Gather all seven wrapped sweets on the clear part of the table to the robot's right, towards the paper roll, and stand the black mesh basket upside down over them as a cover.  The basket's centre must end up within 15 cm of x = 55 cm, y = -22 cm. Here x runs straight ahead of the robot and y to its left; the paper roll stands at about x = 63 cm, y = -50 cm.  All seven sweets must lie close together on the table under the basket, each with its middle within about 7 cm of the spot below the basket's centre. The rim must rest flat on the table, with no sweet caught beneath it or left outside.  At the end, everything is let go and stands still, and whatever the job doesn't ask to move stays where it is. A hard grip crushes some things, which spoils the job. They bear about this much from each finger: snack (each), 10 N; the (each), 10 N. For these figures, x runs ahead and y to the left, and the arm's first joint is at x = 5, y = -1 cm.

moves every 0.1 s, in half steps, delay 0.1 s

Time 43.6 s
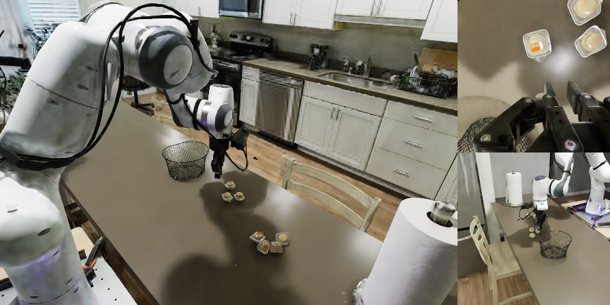C529 R493648475500600500479500402022e457517382

R517520526
R519518518
R517516518
R515516517
R513514516
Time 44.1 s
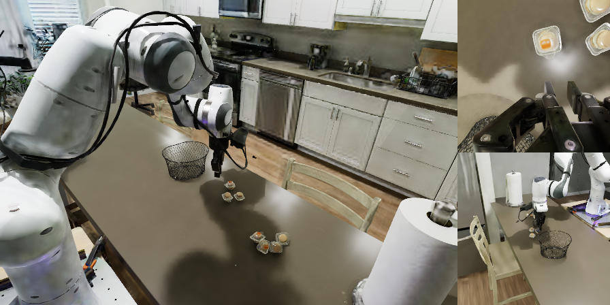C529 R494649478500600500480500402022e458520384

R508510512
R503506508
R500500504
hold
R501496498
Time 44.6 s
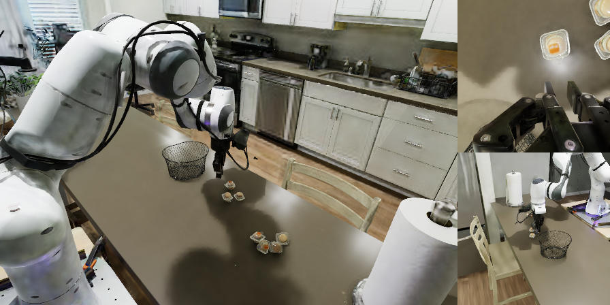C529 R495651480500600500480500402022e459522386

R501496496
R500498494
R500498494
R500498496
R497498497
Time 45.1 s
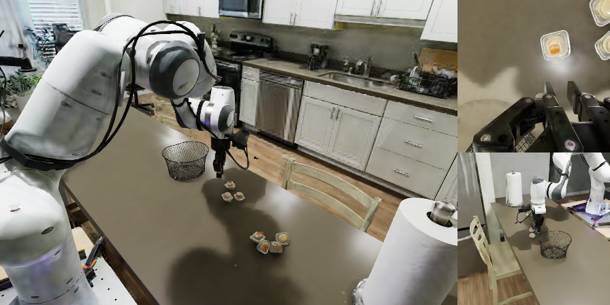C529 R495651480500600499480500402022e459522386

R497496497
R497496497
R498496495
R500496496
R500496496
R498498495
R498498495
R498500495
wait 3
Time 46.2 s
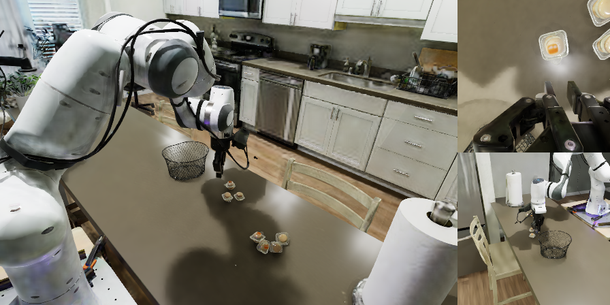C529 R495651479500600499480499402022e459522386

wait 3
R501526503
R500550504
R500572506
R501586513
R500570517
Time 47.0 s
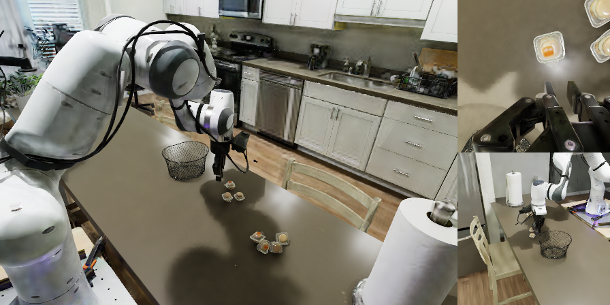C529 R495656477500600498480498402022e459523387

R503548519
R504526521
R508514523
R507512525
R508512523
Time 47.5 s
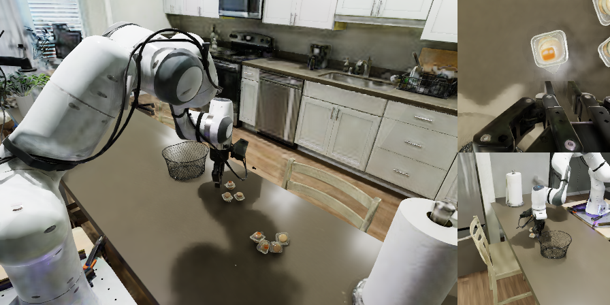C529 R494661477500600498480498402022e461526388

R507512520
R505512515
R503510510
R502506505
hold
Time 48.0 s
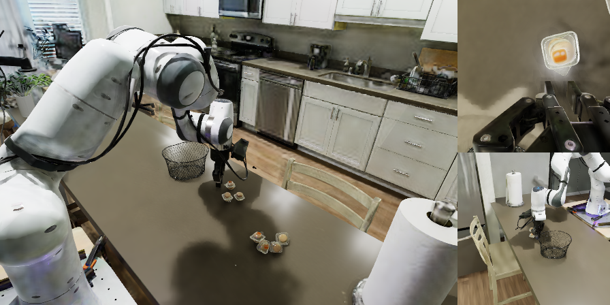C529 R495662480500600499480499402022e462528389

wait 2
R499496497
R499498497
R499498497
R499498497
R499498497
R500498496
R500498496
R500498496
R499498497
R499498497
R499498497
R499498497
R513498494
R528498490499498502500
R552498489499512502500
R572498488501524503500
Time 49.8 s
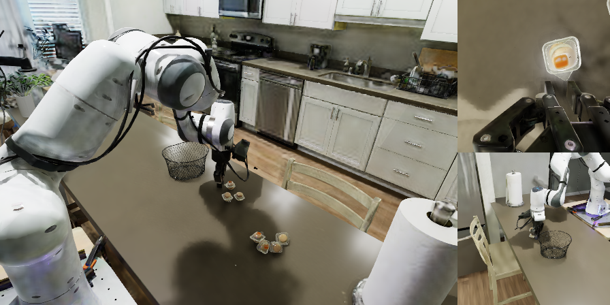C529 R498663479501600499478500402022e462529389

R586498485501544503500
R590500485500558504500
R585504481500566506500
R581508481501570507500
R573510475501572509500
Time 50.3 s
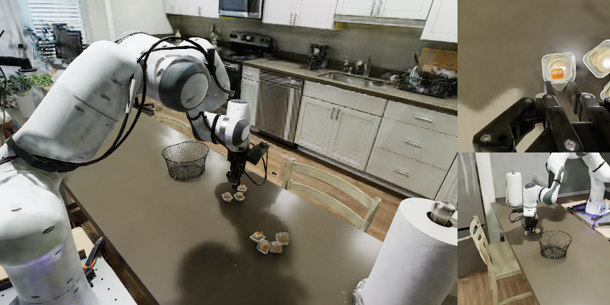C529 R515660474503600500448501415022e465530387

R568510469501574509500
R564510459501574507500
R562508454501574507500
R556508441501574507500
R554506429501576507500
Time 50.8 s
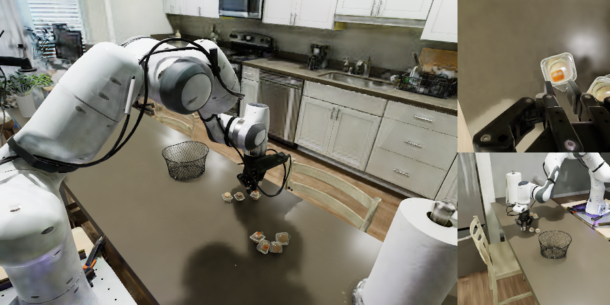C529 R529661465502600499415501448022e467530385

R547502409502574505500
R542500392502572505500
R525498374503566503500
R512496363503560503500
R495494358503552503500
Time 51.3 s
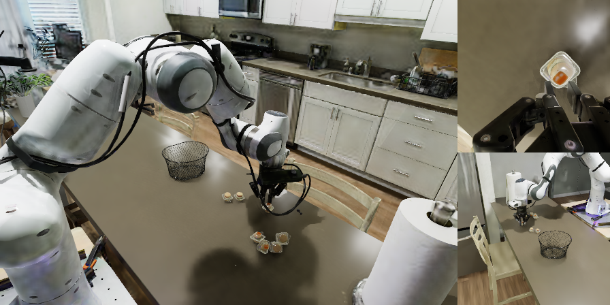C529 R540662448501600498401501485022e469528381

R485492356505546504500
R474492362505536504500
R468494371503530503500
R466498398503522503500
R466500424504518501500
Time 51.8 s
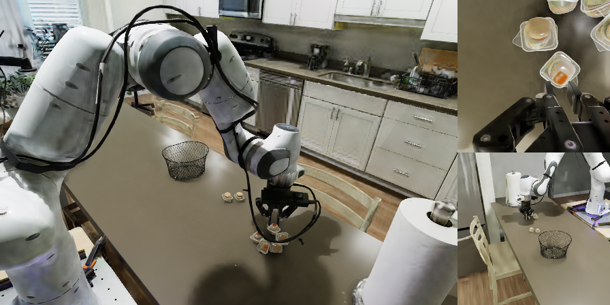C529 R542662422500600498401500510022e468520372

R469500459504510501500
R475500481504506501500
R480498496504504501500
R485498500
R487498501
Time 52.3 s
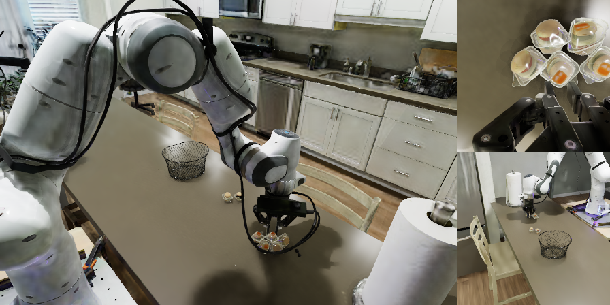C529 R539662414500600498401501515022e466517369

R487500501
R488500502
R490498503
R495498502
hold
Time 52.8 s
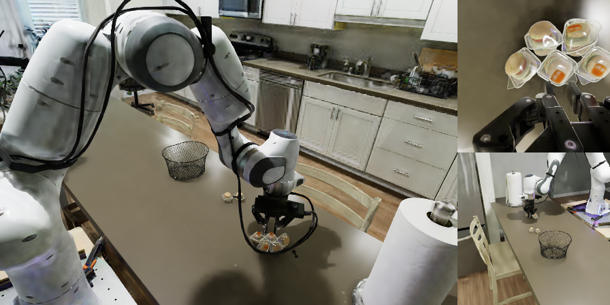C529 R537662414500600499401500517022e465516369

hold
hold
hold
hold
hold
